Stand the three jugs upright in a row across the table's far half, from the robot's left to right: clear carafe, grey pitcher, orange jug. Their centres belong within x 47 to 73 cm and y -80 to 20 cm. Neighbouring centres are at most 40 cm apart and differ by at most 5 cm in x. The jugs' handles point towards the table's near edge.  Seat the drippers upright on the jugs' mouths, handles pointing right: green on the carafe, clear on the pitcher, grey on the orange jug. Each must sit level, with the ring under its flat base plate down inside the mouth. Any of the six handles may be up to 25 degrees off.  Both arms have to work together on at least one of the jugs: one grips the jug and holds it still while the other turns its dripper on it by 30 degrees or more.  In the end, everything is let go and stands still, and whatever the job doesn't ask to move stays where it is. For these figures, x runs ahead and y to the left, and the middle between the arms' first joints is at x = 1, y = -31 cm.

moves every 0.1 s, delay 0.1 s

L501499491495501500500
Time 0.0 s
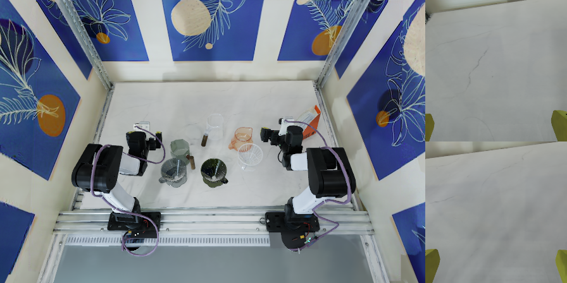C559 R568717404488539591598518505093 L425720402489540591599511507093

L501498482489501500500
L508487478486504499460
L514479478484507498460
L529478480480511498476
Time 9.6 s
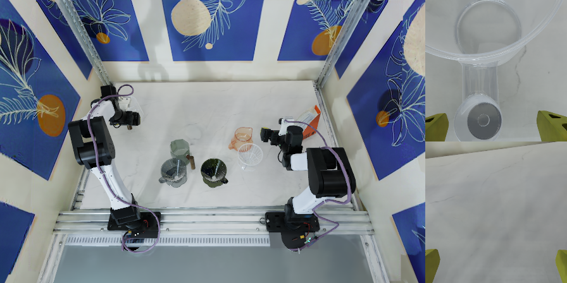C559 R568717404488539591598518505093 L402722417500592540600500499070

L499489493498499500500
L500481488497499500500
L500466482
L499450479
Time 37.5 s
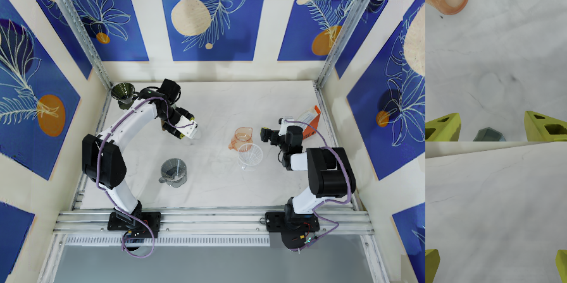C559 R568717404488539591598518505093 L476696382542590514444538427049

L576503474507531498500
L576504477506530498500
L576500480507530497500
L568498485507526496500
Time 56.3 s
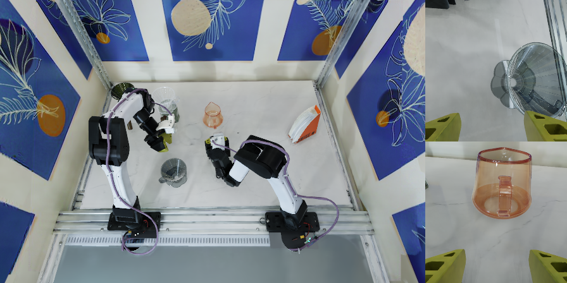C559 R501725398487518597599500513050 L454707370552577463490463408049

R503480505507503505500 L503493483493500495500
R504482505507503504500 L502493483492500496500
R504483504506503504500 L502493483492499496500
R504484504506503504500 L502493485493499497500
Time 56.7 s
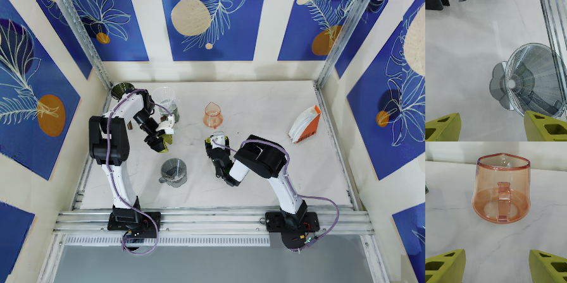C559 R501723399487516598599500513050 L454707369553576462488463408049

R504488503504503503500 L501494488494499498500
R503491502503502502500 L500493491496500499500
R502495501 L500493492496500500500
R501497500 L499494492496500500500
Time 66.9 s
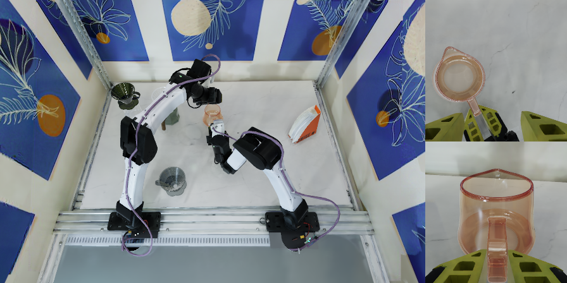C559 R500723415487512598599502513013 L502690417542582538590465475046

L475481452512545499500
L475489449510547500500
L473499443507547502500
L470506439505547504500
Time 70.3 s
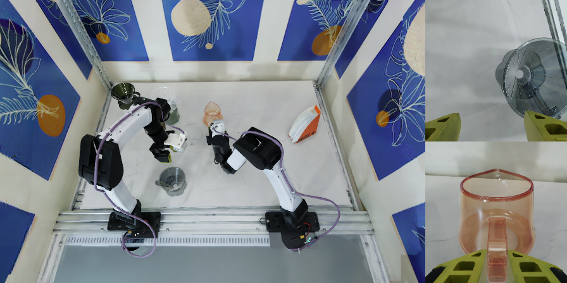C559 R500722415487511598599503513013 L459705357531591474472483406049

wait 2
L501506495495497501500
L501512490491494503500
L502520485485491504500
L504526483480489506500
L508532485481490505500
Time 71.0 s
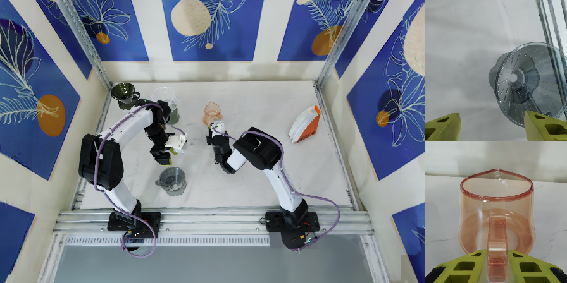C559 R500722415487511598599503513013 L459707354532590469475476406049

L510536486483491505500
L511535487490494503500
L512534492496496502500
L509527496499497501500
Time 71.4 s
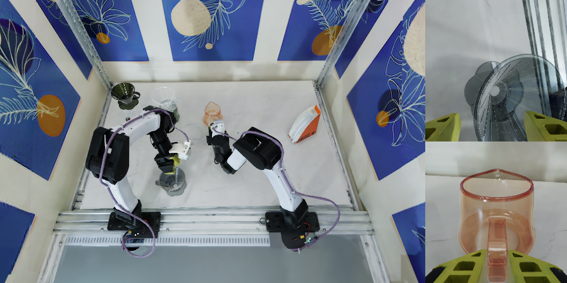C559 R500722415487511598599503513013 L461715347529585455482459411049

L507520500
L504514504
L503511505501498501500
L503509506
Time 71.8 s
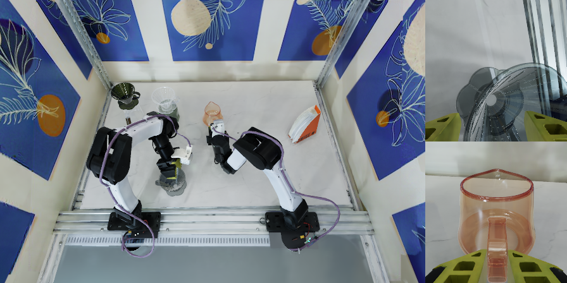C559 R500722415487511598599503513013 L462719345529584454483458411049

L503508506
L503508506
L503508506
L502508505500499500460
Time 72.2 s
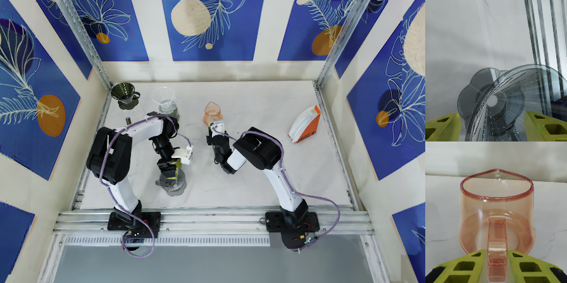C559 R500722415487511598599503513013 L463719345529584455484458411049

L501506504500499500460
L500503502500500500469
L500501501500500500489
L499500499499500501494
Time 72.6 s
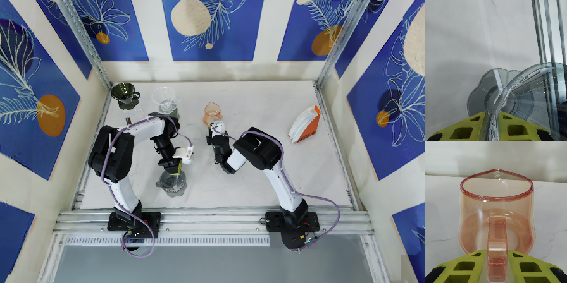C559 R500722415487511598599503513013 L463721346529585456484458410006

L498499498499500501494
L498493496498500501494
L497486495497500501494
L497476495
L498467496
L499465498499500501494
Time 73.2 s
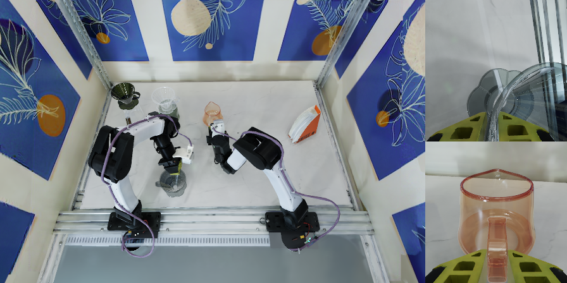C559 R500722415487511598599503513013 L463719346529584455485458411006

L499468498500500500494
L497474495
L497478494
L497481494
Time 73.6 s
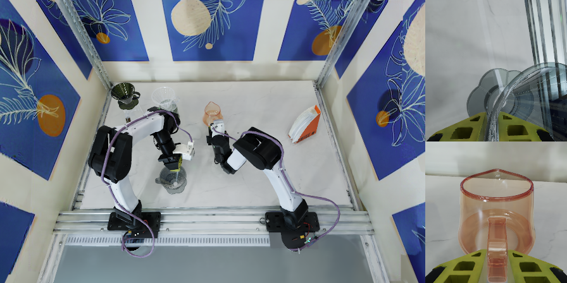C559 R500722415487511598599503513013 L464715347529584455485458411006

L497482495
L497482495
L497482496
L498484496
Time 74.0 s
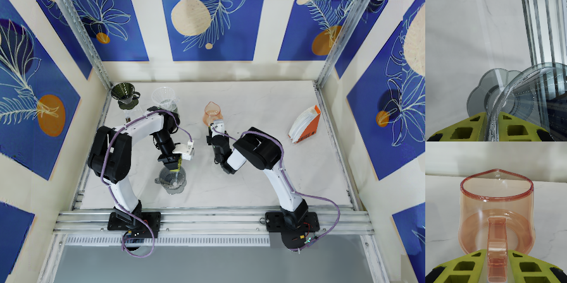C559 R500722415487511598599503513013 L464714347529584455485458411006

L498490496
L498497496
L499500498
hold
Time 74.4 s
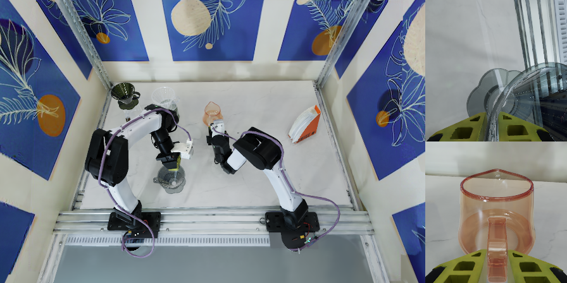C559 R500722415487511598599503513013 L463710346529585455485458411006

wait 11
L498494502499491500494
L497487502498483501494
L493476505498472501494
L489467508499463500494
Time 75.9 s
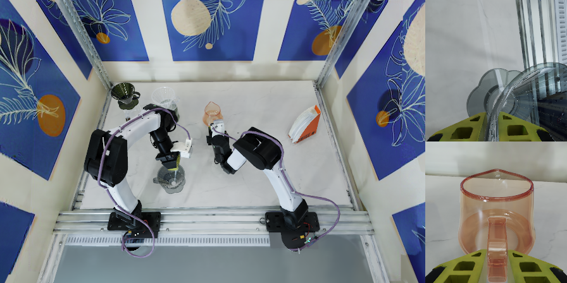C559 R500722415487511598599503513013 L463709347531585457491457410006

L485464514499458499494
L484465517497456499494
L484470525496455499494
L485471533498455499494
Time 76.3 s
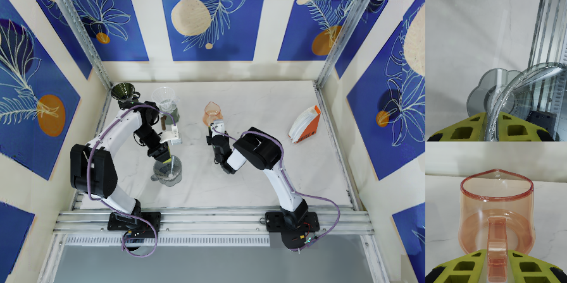C559 R500722415487511598599503513013 L458699352545586475528460413006

L485473541500454499494
L484475547502453499494
L485477557504452499494
L486477565506452499494
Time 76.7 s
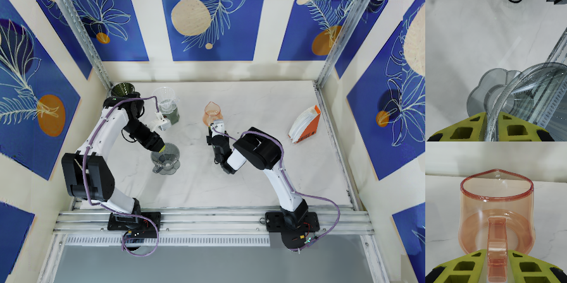C559 R500722415487511598599503513013 L453692362550586493564458435006

L489477573508451500494
L490477579508450501494
L499478586508450502494
L509478592507451503494
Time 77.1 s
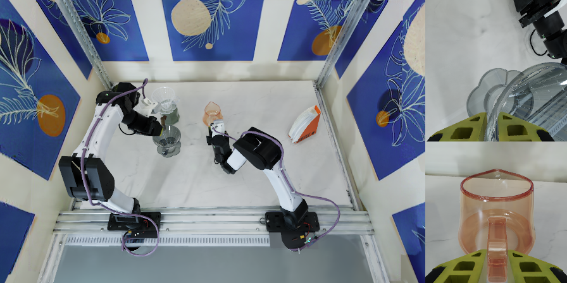C559 R500722415487511598599503513013 L451686378547587516586459471006

L529480590506457503494
L542480585507462503494
L552481575507468502494
L558482568508473502494
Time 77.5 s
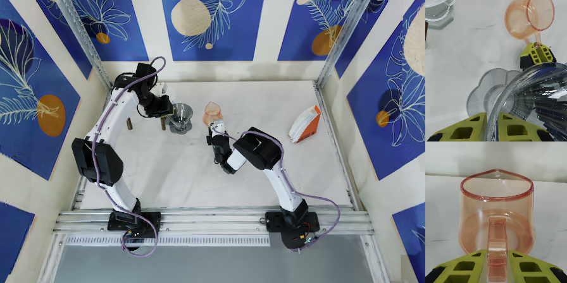C559 R500722415487511598599503513013 L462681399535589529593463502006

L562487560508478501494
L564494552506482501494
L558504546506487500494
L553511544508490499494
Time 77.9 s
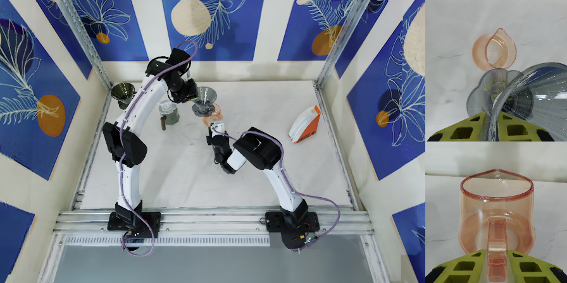C559 R500722415487511598599503513013 L486676414531587537591462513006

L537523536508492499494
L528529533509493499494
L516530525507494500494
L511528523508495500494
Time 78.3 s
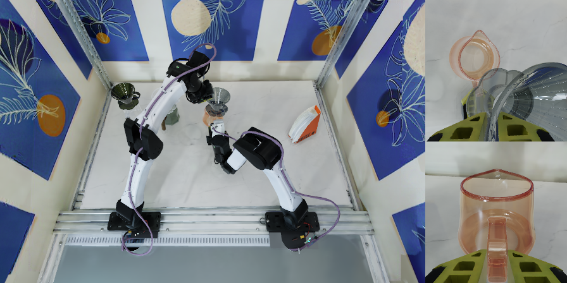C559 R500722415487511598599503513013 L497685418529589535592463517006

L509513523510496499494
L509498523512496498494
L510483525515497496494
L510483523514497497494
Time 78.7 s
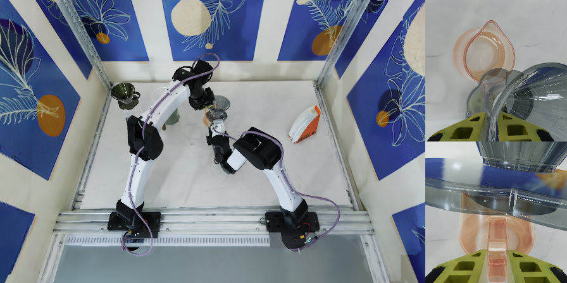C559 R500722415487511598599503513013 L497695418526591532592467520006

L509483522514497497494
L508484521513497497494
L508485519512498497494
L507486516510498497494
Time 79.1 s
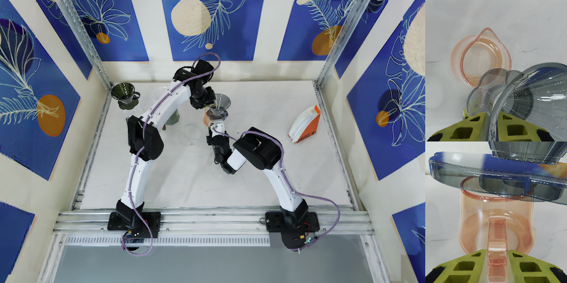C559 R500722415487511598599503513013 L498694420526590536592466520006

L505487513508499497494
L505488510506499497494
L503490506504500497494
L502492503503500498494
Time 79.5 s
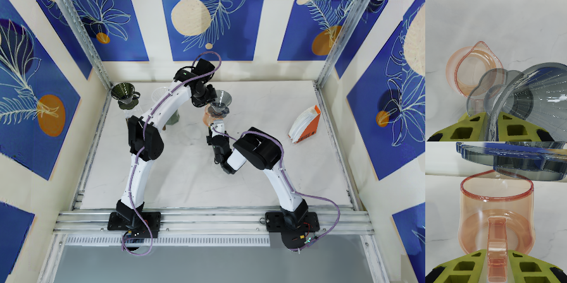C559 R500722415487511598599503513013 L499693423526587541591464519006

L501494501
L501497500
hold
L500504499
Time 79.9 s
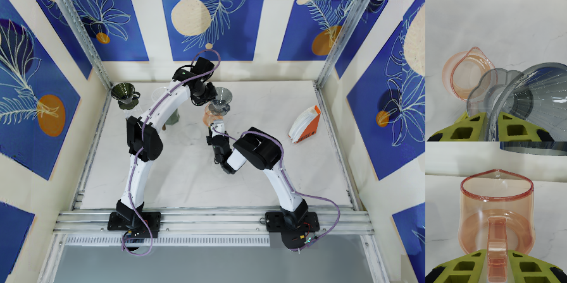C559 R500722415487511598599503513013 L500690424528585544591461518006

L500504499
L500504499
L500504499
L500503499
L500504499
L500504499
L500504499
L500503499
L500503500
L500502500
L495502503
L489502506499498500494
L481502511499496500494
L476503514499495500494
L475503516500495500494
L477504515500495500494
L485507511
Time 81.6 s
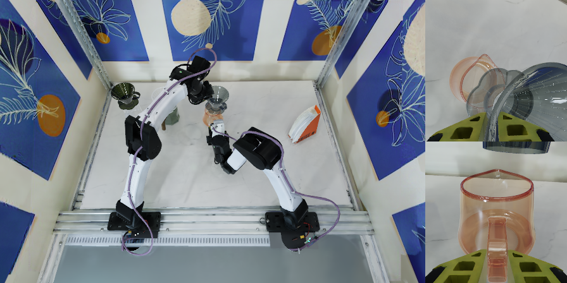C559 R500722415487511598599503513013 L495690426526586545590462521006

L492510507
L495511506
L495508506
L495502507
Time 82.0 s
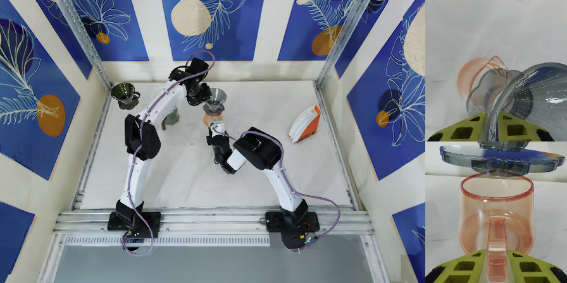C559 R500722415487511598599503513013 L493695427524587543590464523006

L495497507503499498494
L496491508504499498494
L496488509504499497494
L496493508504499497494
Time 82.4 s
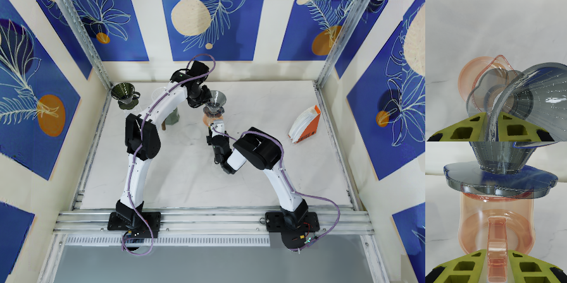C559 R500722415487511598599503513013 L493698427524588542590464523006

L496497508504499497494
L495500507503499498494
L495501504
L495498504
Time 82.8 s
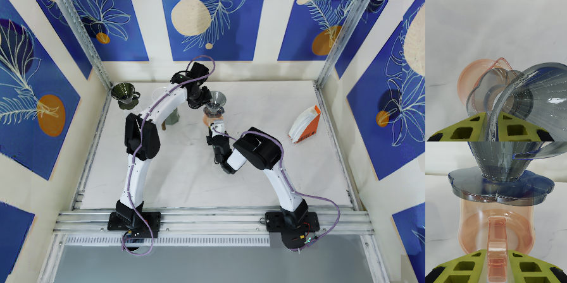C559 R500723415487511598599503513013 L493700428524587543590463523006

L494499502
L494499502
L494498501
L494498501
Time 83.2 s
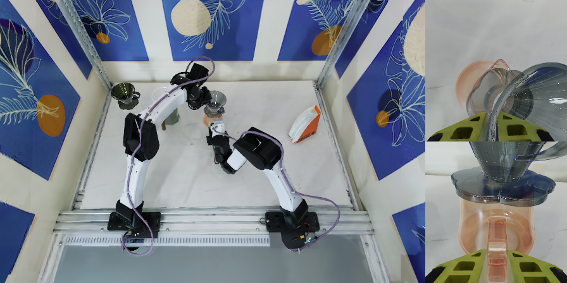C559 R500723415487511598599503513013 L494700428525586545590462523006

L494498501
L494498501
L494498501
L494498501
L494498501
L495498501
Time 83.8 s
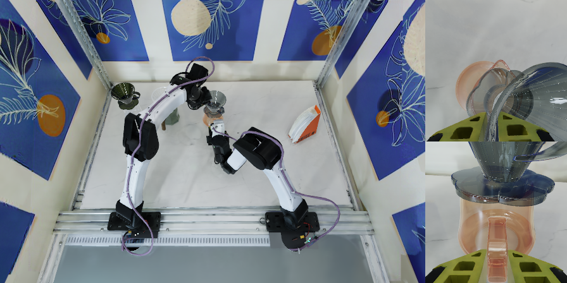C559 R500723415487511598599503513013 L493700428525586545589461523006

L497498500
L499498499
L501498498
L501499498
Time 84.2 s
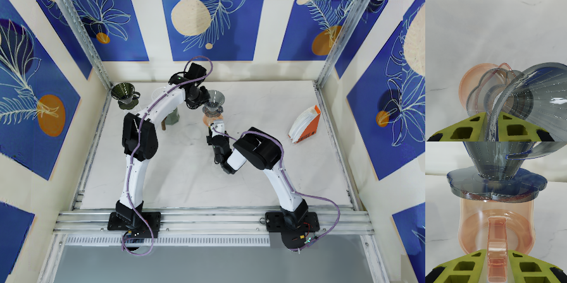C559 R500723415487511598599503513013 L492700429525586545589461524006

L501498499
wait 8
L499501500500495500494
L497504501501489501494
L495504498500481501494
L493505495500475501494
L496506490500471501494
L497506487499468501494
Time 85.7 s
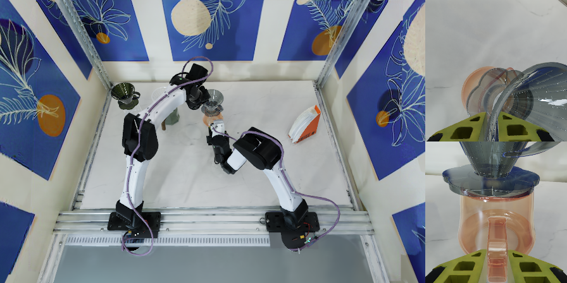C559 R500723415487511598599503513013 L491700429518586548585462536006

L496506487499466502494
L495506487499465502494
L494506489499465503494
L496509492500465503494
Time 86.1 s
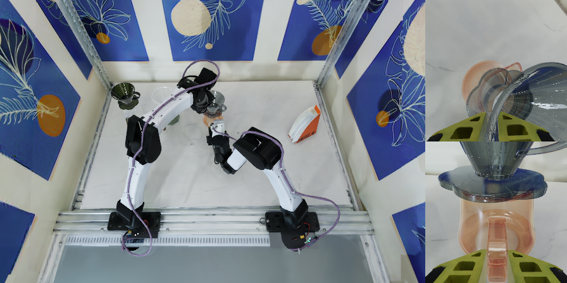C559 R500722415487511598599503513013 L492698424505586551572462557006

L498517494499468504494
L498527494497471505494
L498531495495476506494
L498528496496480506494
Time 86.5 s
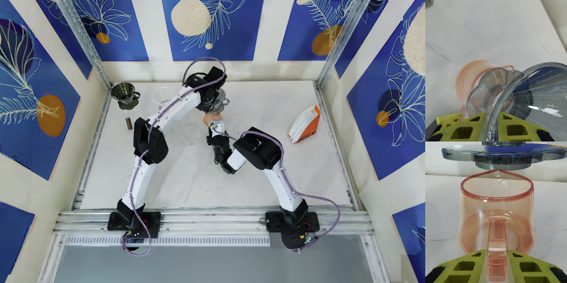C559 R500722415487511598599503513013 L494694423495585553554458573006

L497525498497485505494
L496524499498489506494
L496524500498493506494
L498525502498495506494
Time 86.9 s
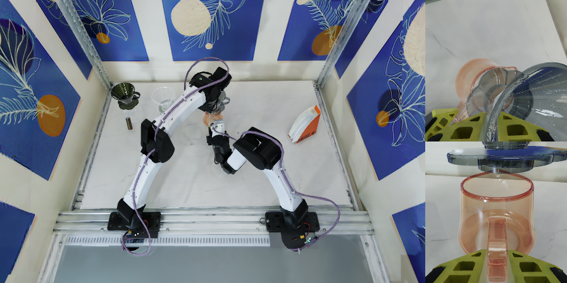C559 R500722415487511598599503513013 L494694422490585551545458579006

L498526502498496506494
L498525502498496506494
L498525502498496506494
L498525502498496506494
L499523501498497506494
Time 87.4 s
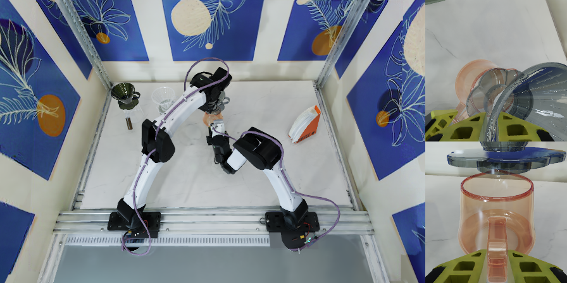C559 R500722415487511598599503513013 L494696423488585551544459580006

L499515500499498504494
L499504500
L498501500
L498502500
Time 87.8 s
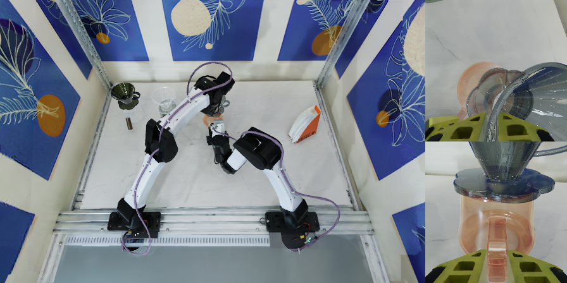C559 R500722415487511598599503513013 L494700423484585550544461581006

L498502500
L498502500
L498502499
L498502499
L498502499
L499502499
L499502499
L499502499
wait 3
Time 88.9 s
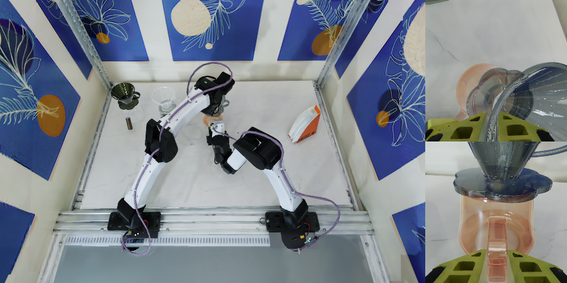C559 R500722415487511598599503513013 L494700423483585551543460581006

L500501498
R500500499500500500540 L500501498499501500536
R500500499500500500540 L500500498498501500536
R500502499499500499540 L501498499499501500525
R501506499498500498520 L503493501
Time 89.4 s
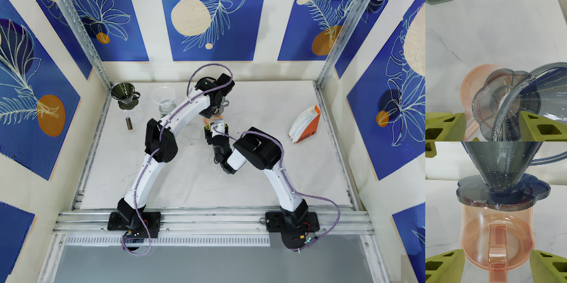C559 R500721415487509599599504513054 L493702423482585549544462581041

R501506499497501497514 L503494500
R502506499497501497505 L501498499499501499500
R504503492498501498500 L501493495
R506501486498502497500 L501484492
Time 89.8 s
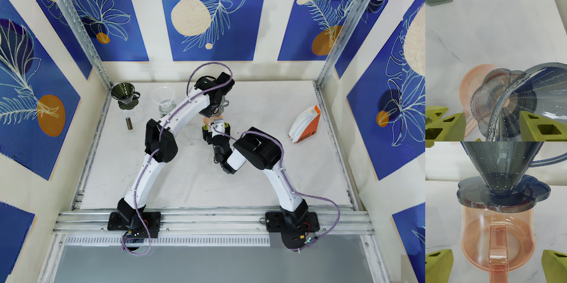C559 R500721415487509599599504513071 L493700423483585550544462581041

R509496476498502498500 L504471491502502495500
R510492466498502498500 L505468489503503492500
R513488458498502498479 L504470481503504488508
R516486455498502499479 L506458478507506483508
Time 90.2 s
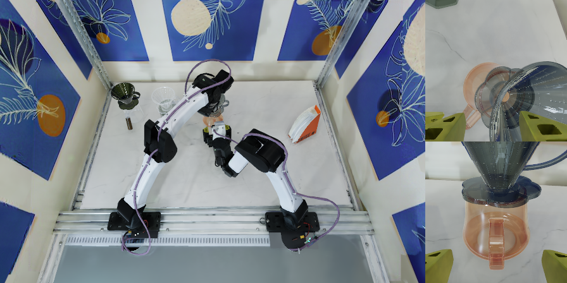C559 R501718409487509599599503513066 L492697420484586548544463582043

R522487457498502499531 L505450470511507478540
R527490461498502499540 L506448465514508474540
R527495469497502498522 L503454452514510472526
R524498474497502498500 L503458444514512470506
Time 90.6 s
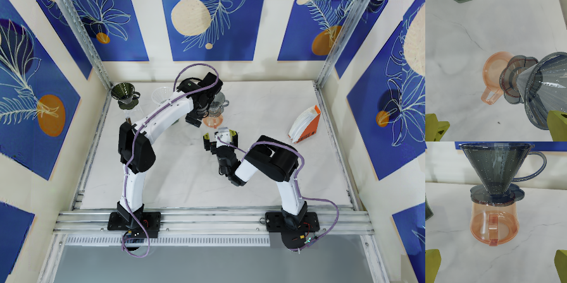C559 R506711396486509599599503514091 L486688406497587549542457580088

R515502483497501498500 L501461436513514468500
R510508489497501497500 L500462432514515467500
R507513493497501497500 L498465431513515468500
R507515493496501496500 L497468430513516470500
